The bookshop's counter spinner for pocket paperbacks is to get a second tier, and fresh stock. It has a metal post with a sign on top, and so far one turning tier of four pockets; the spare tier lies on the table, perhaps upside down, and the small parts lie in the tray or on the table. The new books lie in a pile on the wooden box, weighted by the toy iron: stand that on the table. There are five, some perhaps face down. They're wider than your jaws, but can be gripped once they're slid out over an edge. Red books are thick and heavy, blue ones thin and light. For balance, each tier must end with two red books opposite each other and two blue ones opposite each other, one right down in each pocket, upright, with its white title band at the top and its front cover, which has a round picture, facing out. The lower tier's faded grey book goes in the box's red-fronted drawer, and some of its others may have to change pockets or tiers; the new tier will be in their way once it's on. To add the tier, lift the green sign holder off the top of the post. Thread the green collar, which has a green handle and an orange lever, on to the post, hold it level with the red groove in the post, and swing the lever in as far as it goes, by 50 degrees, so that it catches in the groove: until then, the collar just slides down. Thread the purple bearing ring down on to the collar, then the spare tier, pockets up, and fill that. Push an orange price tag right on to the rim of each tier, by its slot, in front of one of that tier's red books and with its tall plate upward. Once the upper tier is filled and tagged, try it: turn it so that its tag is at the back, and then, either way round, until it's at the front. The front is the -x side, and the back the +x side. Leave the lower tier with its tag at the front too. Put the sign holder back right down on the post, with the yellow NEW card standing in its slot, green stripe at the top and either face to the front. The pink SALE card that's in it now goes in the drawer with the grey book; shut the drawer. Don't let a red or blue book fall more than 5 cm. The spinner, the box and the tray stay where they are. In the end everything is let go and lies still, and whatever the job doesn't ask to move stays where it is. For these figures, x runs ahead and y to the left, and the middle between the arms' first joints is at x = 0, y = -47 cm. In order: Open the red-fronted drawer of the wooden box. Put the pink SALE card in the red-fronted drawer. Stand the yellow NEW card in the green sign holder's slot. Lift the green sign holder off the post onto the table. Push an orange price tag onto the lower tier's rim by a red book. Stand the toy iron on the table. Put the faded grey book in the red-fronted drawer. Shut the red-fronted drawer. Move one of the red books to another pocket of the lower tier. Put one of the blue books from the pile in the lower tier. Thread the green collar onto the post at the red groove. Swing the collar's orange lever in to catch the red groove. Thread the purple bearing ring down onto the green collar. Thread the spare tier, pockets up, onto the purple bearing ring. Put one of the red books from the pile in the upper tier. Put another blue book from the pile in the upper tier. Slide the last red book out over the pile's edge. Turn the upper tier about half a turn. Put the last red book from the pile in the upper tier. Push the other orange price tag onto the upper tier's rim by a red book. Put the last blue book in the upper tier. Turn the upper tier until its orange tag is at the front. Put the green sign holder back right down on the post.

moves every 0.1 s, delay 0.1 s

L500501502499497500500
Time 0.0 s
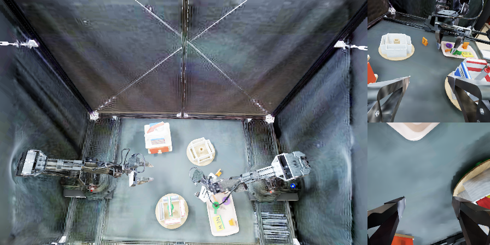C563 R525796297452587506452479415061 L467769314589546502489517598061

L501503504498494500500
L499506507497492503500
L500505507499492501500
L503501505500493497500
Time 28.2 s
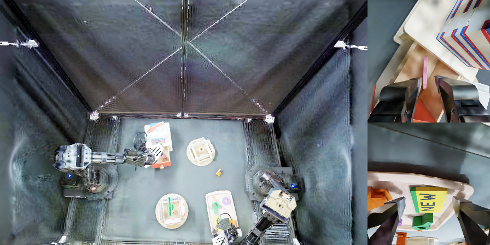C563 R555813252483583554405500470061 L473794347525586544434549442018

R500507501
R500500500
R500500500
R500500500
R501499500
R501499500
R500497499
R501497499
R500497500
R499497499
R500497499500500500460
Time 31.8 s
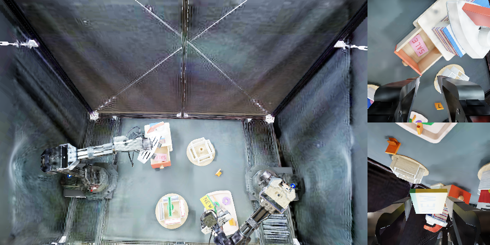C563 R537779276476550583419536455045 L473760339521596520452528417027

R478484533515495496490 L513473494488491496500
R479486531514495496490 L512475494489491496500
R479486533514495497490 L514474494488491496500
R478486534515494496490 L515474493487491497500
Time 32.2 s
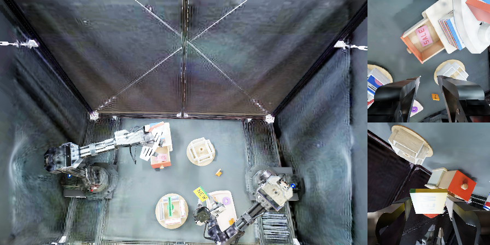C563 R530774286472538588424548455045 L476752337522597509461517410027

R479487531513495497490 L514476493489491497500
R478487532513495496490 L516476491489491496500
R477486533514494496490 L518476490488491496500
R479488531513494496490 L516478491488492496500
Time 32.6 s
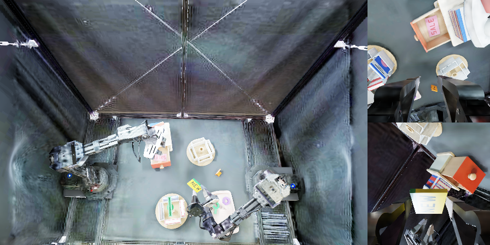C563 R522769296467525591430559458045 L481745334523597497471504404027

R479487531514494497490 L517480490488492496500
R478485532514494496490 L520481488488491496500
R479486530513495496490 L520483488488491497500
R480485529513495497490 L520489486489492496500
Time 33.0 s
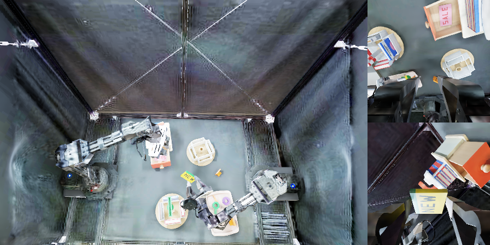C563 R514764306461512591437569464045 L487740331526596486481491402027

R482485526512495497490 L518494487489492496500
R485487523511495497490 L517495488491493496500
R488489521509496497490 L515496490492495497500
R492493514506498499490 L511495492495497497500
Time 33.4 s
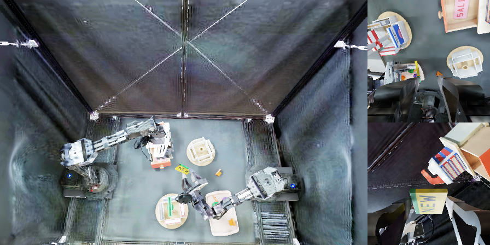C563 R508759314455501589442576470045 L492740327529593477489480403027

R497496508 L510497493495496497500
R499499504 L510499492494495497500
R500500503 L508502492494496497500
R500501503 L506504492494496498500
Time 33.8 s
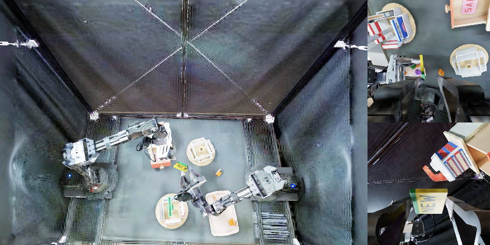C563 R507758316454498589443577472045 L495741326532591474493475404027

R501501503 L505505493494496499500
R501501503 L505503494494496498500
R500500503 L505504494494496498500
L505503495495497499500
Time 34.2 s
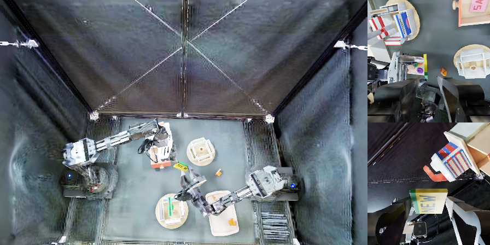C563 R507758317454498589443577472045 L497743324534589470496469405027

L503500497497497499500
L501498498
L501497499
L500496498
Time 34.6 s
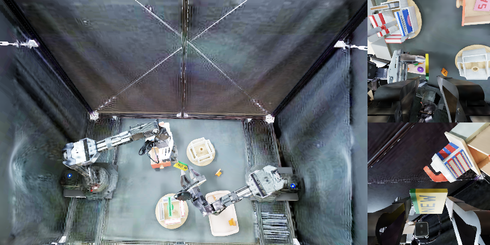C563 R507758317454498589443577472045 L498744323535588469497467405027

L500496498
L500497499
L500497500
L500497500
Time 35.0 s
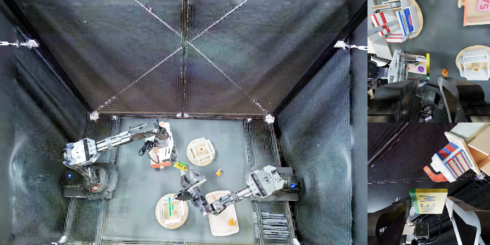C563 R507758317454498589443577472045 L498744323535588468498466406027

L500497500
L499497500
L500498500
hold
hold
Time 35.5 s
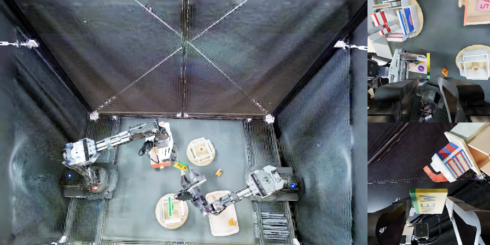C563 R507758317454498589443577472045 L498744323536588468498466406027

hold
L503506497
L506512495
L504511495
L504513493
L504514492
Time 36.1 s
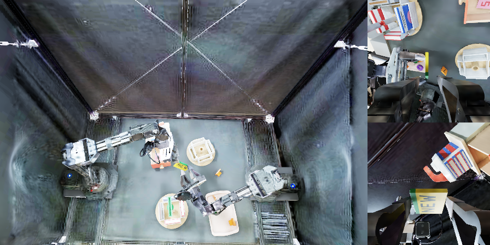C563 R507758317454498589443577472045 L499745323537587469499466406027

L505515492499502502500
L505515493
L503513494
L503514494
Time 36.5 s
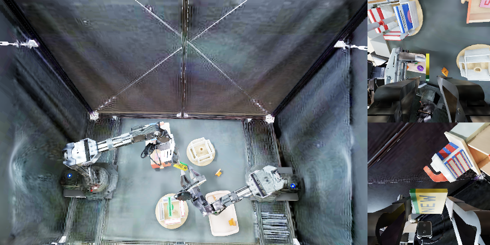C563 R507758317454498589443577472045 L500748322537587468499466406027

L504514493
L504515493
L503512493
L502510494
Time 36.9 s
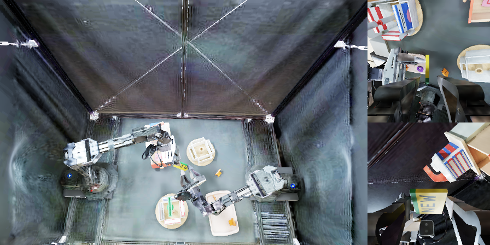C563 R507758317454498589443577472045 L501750321537587468499466406027

L501507495
L501508496500502501473
L501508496500502501473
L501505497500501501487
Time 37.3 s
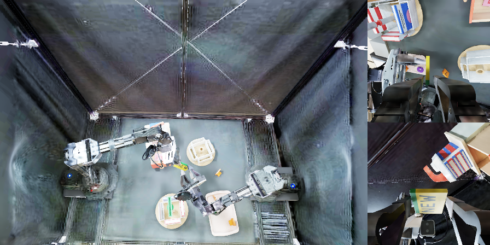C563 R507758317454498589443577472045 L501751321537587468499466406009

L500505498500501501495
L500504498500501501495
L500503498500500501495
L500503498
L500502498
L500503498
L500502498
L500503498
L500502498
L500502498
L499502498
L500503498
R499499500500499500515 L500502498
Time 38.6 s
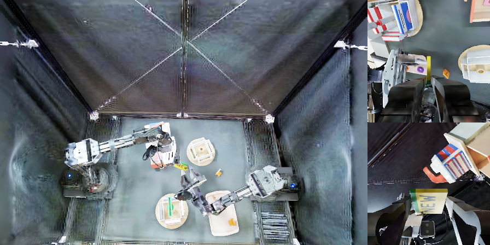C563 R507758317454499589443577472045 L501751320537587468499466406005

R500499500500500500515 L500502498
R500500499500500500513 L499503498
R502504501
R503504501 L500498501
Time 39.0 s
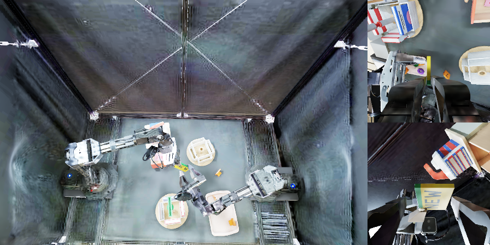C563 R506757317453497588443577472059 L501753320536588467498466406005

R502504501 L500497501
R501503501 L500497501
L500498501
hold
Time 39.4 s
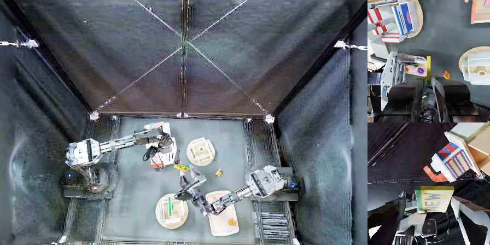C563 R507758317454498589443577472059 L501753320536588467499466406005

L500498500
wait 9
R506501488 L497500506
R513501477 L495499510
R514489472499498499500 L491498516498503499496
R512478474498496499500 L488497520496506497496
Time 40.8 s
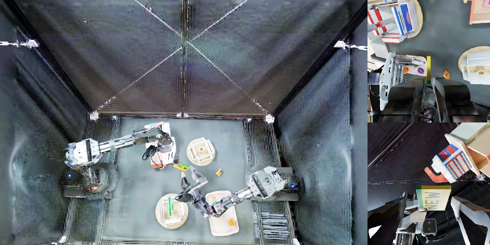C563 R509758314455499589443578472059 L501752321536587467497465406005

R520474479493494499500 L486489513493508495496
R529476481489491499500 L486483503491510495496
R530483482489490498500 L488482496492510495496
R532494481489490498496 L492481489492510495496
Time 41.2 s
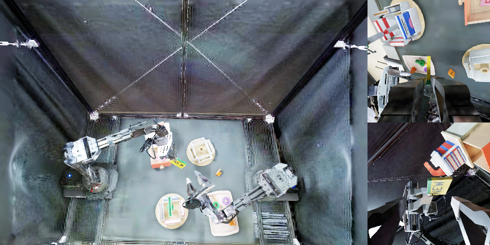C563 R516750306448507585447576462059 L496748324536582456486459410005

R534504480489490497500 L495479484492510494496
R535509479488489496500 L497478481492510493496
R536512479488489496500 L499477480492511492496
R536515479488489497500 L501478479492511492496
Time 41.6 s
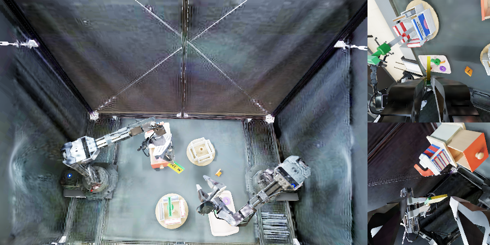C563 R527751299439520577455571445056 L494743318535575444472451417005

R535516480489490497500 L501479478492511493496
R535519480489490496500 L502480476492511493496
R535520480489489496500 L502482473491512493496
R534520480489489496500 L502484473491512494496
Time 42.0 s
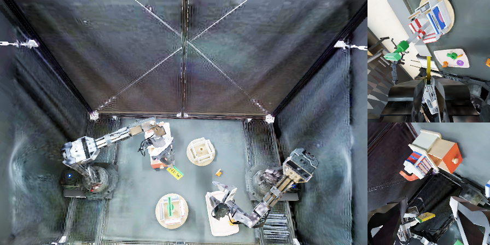C563 R538755292431533565465563431056 L493735310533566433457447427005

R533521480489489496500 L503485474491512494496
R534523481489489496500 L504486474492512494496
R533524481490490496500 L504487474492512494496
R533524481490490496500 L503487473491512494496
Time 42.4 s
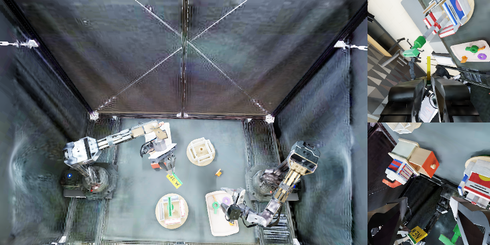C563 R549761285425544550476552418056 L493730301528557422444444439005

R533526481490489496500 L504488473491512494496
R532525482490489496500 L504489474491511494496
R531527482491489496500 L504490472491511494496
R531528482491489496500 L504490471491512493496
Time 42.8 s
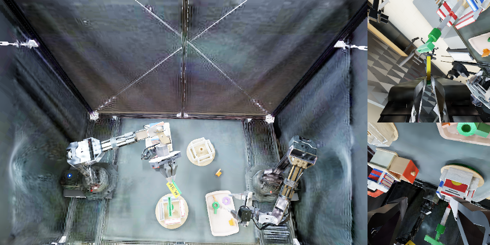C563 R560769278422553533488539409056 L493726292521547414432443453005

R530528482491489496500 L504491472491512493496
R529528483491489496500 L504495471491512494496
R529530483491489496500 L504497471491512494496
R527530484492489496500 L504499471491512494496
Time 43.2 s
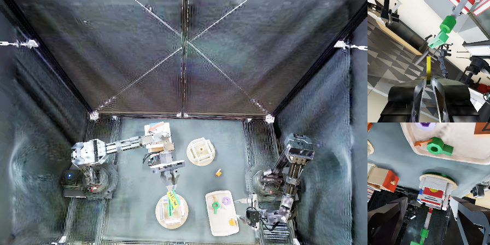C563 R570777270421559515501525403056 L494723282511537408422445469005

R525533484492489496500 L503507476491512494496
R522534484492489496500 L503515482491511494496
R519532487494490497500 L503518487492510495496
R514525492497492498500 L502516491494507498496
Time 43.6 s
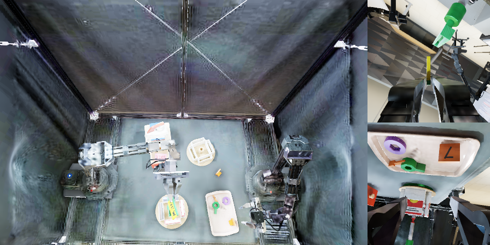C563 R578786263423564497513510401056 L494726274501527404414450485005

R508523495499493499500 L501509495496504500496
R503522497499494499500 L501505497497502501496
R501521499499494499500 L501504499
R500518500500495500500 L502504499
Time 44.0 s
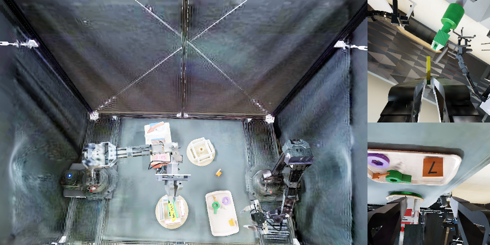C563 R581792259425565486520502402056 L494728272497524403413451491005

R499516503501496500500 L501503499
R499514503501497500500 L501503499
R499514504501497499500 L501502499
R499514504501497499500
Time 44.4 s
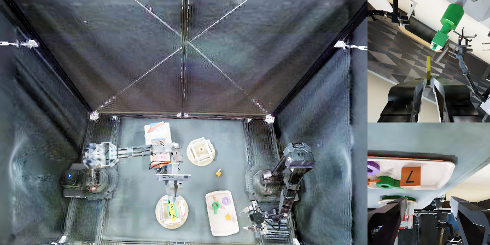C563 R581796257426564481524498403056 L495728272497523403413451491005

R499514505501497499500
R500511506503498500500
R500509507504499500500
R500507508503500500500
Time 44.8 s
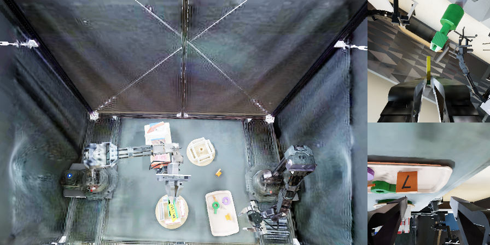C563 R580798256427565478526496404056 L495729272496523403413451492005

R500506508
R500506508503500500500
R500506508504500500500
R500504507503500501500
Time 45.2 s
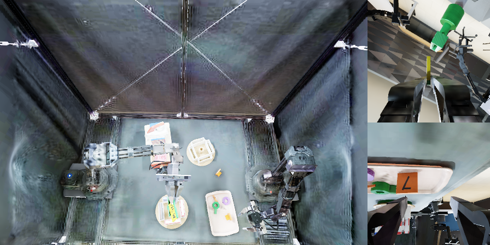C563 R580799256427565478526497404056 L495729272496523403413451492005

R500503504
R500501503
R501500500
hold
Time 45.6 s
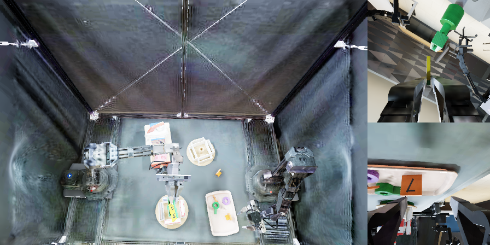C563 R580800258427565480526499403056 L495729272496523403413451492005

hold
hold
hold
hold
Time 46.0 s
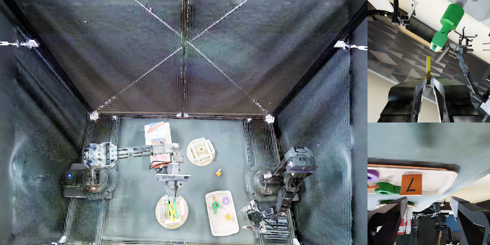C563 R580800258427565480526499403056 L495729272496523403414450492005

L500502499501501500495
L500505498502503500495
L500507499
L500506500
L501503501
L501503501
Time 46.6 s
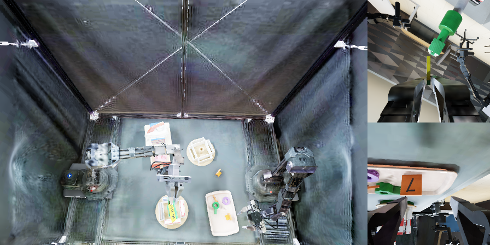C563 R580800258427565480526499403056 L494731272494523403414450494005

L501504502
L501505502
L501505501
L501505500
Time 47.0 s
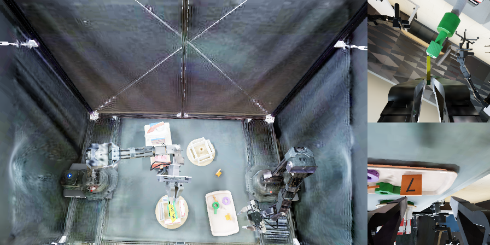C563 R580800258427565480526499403056 L494732272493524403413451494005

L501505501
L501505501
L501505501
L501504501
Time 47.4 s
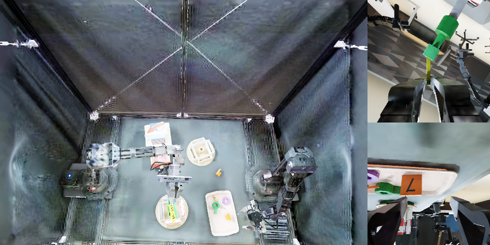C563 R580800258427565480526499403056 L494734272493524403413451494005

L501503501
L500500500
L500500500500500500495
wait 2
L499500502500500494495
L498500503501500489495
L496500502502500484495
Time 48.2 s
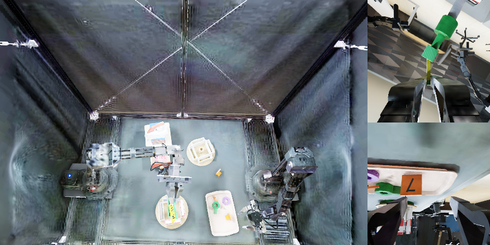C563 R580800258427565480526499403056 L494734272494523403411454495005

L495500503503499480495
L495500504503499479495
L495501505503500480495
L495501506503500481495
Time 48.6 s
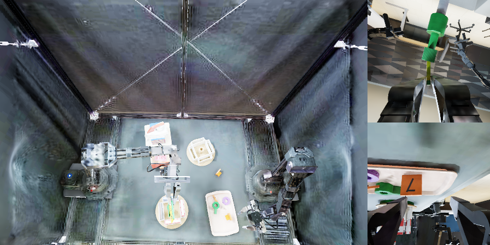C563 R580800258427565480526499403056 L493734272499525403403477495005

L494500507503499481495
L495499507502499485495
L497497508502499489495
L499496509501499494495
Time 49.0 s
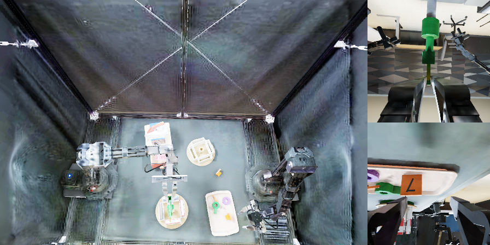C563 R580800258427565480526499403056 L491735273503526404400496496005

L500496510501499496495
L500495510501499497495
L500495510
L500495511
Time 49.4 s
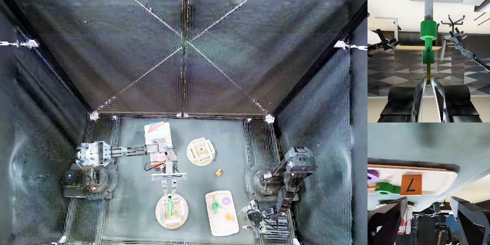C563 R580800258427565480526499403056 L491735275504527404400499495005

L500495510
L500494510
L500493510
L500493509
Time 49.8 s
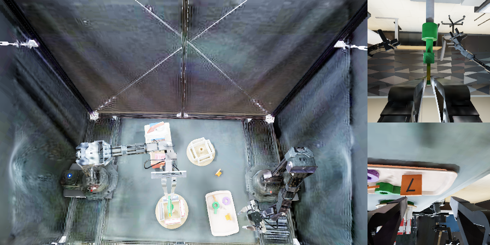C563 R580800258427565480526499403056 L490735277504527404400498495005

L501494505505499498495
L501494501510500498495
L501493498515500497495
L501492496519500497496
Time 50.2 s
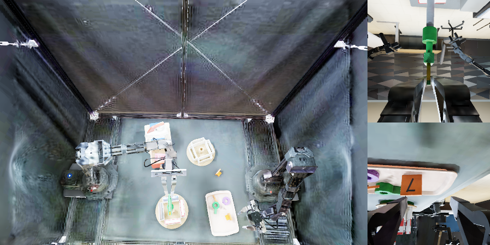C563 R580800258427565480526499403056 L490735279504533406400498495005

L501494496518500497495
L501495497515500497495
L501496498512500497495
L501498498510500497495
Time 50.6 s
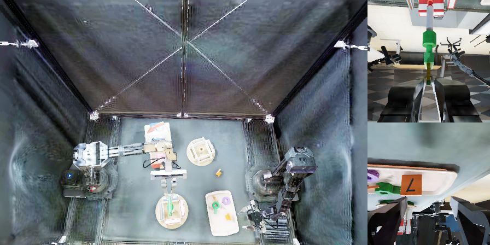C563 R580800258427565480526499403056 L490735277504550413400498495005

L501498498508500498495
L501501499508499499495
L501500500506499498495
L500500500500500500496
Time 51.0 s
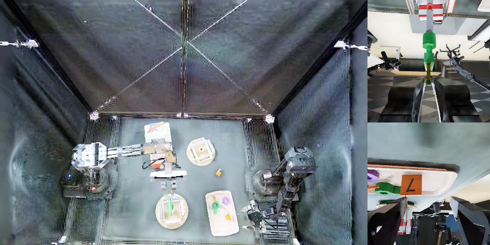C563 R580800258427565480526499403056 L490735276504556417400499495005

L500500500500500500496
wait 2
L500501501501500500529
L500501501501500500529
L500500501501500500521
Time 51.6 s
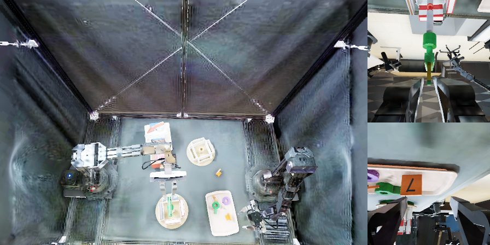C563 R580800258427565480526499403056 L490735276504556417400499495021

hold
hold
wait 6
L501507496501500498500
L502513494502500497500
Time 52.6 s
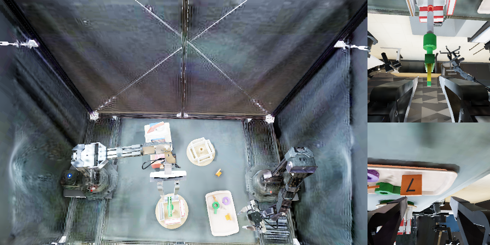C563 R580800258427565480526499403056 L490736276504557418400499494033

L501514494
L499512492
L499511492
L499510492
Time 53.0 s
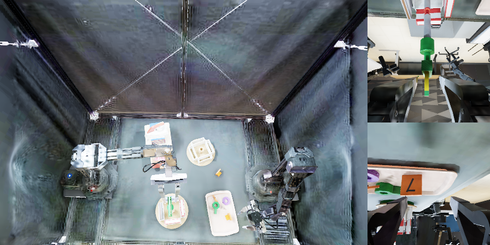C563 R580800258427565480526499403056 L491739274505558419400501494033

L498509492501500499500
L498507495
L498506495
L498506494
